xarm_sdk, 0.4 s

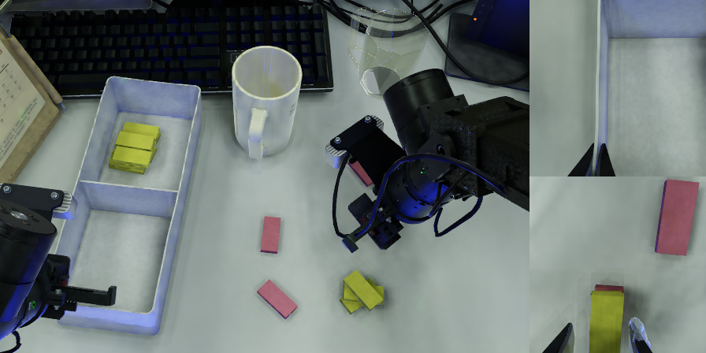R 343 -172 34, 19 16 -97, 63 -78 -1, 34. L 260 189 60, 56 -8 -83, -14 -99 0, 2. Camera -5 -5 711, 51 -4 -86, -1 -100 4
right.set_servo_cartesian([343.2, -172.5, 33.7, -179.5, -14.3, 38.8])
right.set_gripper_position(323)
left.set_servo_cartesian([260.3, 188.6, 59.7, 179.8, -34.3, -7.7])
left.set_gripper_position(20)

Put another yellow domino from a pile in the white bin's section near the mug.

right.set_servo_cartesian([342.6, -175.0, 30.3, -179.8, -13.4, 38.5])
right.set_gripper_position(332)
left.set_servo_cartesian([260.2, 188.7, 59.7, 179.9, -34.3, -7.9])
left.set_gripper_position(3)
